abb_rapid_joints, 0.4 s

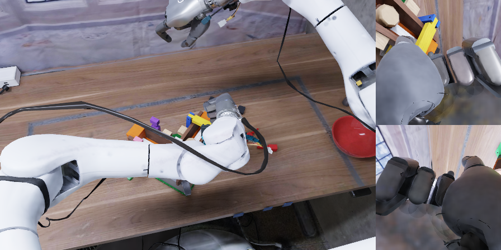R joints 13 -30 -43 -69 -32 51 47, 656 -17 366, 29 7 -95, -51 -83 -22, 25, tips -31 -140 247, -30 -176 249, -8 -135 151, 11 -139 143, 32 -146 135. L joints -18 22 103 -117 69 28 -72, 502 -76 183, 44 44 -78, 74 -68 3, 38, tips -23 144 242, -22 189 241, 0 141 147, 18 144 139, 35 150 128. Camera 48 86 883, 55 -12 -83, -21 -98 0
T_ROB_R: MoveAbsJ [13.1,-30.0,-43.4,-69.1,-31.9,50.9,46.8], vmax, fine, tool0;
T_ROB_R: g_MoveTo 25.3;
T_ROB_R: Set_thumb [-30.9,-140.2,246.8];
T_ROB_R: Set_index [-29.9,-175.7,249.3];
T_ROB_R: Set_middle [-8.2,-134.8,151.4];
T_ROB_R: Set_ring [11.0,-138.5,142.9];
T_ROB_R: Set_little [32.3,-146.0,135.2];
T_ROB_L: MoveAbsJ [-18.2,21.8,103.0,-117.4,69.0,28.0,-71.7], vmax, fine, tool0;
T_ROB_L: g_MoveTo 38.0;
T_ROB_L: Set_thumb [-23.3,143.7,241.5];
T_ROB_L: Set_index [-21.9,188.5,241.2];
T_ROB_L: Set_middle [0.2,141.2,146.5];
T_ROB_L: Set_ring [17.9,144.5,138.6];
T_ROB_L: Set_little [35.4,150.0,128.3];

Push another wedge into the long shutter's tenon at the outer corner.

T_ROB_R: g_MoveTo 24.5;
T_ROB_R: Set_thumb [-30.9,-140.1,246.9];
T_ROB_R: Set_index [-30.0,-176.1,249.4];
T_ROB_R: Set_middle [-8.3,-134.9,151.3];
T_ROB_L: MoveAbsJ [-22.6,18.7,104.1,-119.2,66.4,31.0,-74.6], vmax, fine, tool0;
T_ROB_L: g_MoveTo 41.1;
T_ROB_L: Set_thumb [-23.2,144.0,241.4];
T_ROB_L: Set_index [-21.8,188.1,241.1];
T_ROB_L: Set_ring [17.9,144.5,138.5];
